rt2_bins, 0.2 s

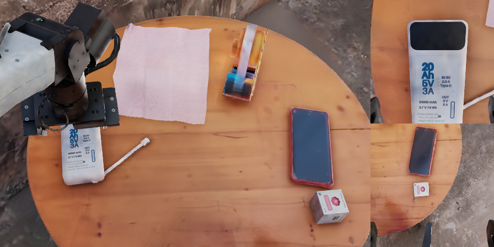R 273 -349 310, 46 3 -89, 1 -100 -2, 98. L 437 125 85, 21 6 -98, 16 -99 -3, 98. Camera 8 0 707, 57 -8 -82, -5 -100 7

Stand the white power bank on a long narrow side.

0 128 128 128 128 128 128 0 128 129 112 128 127 128 0
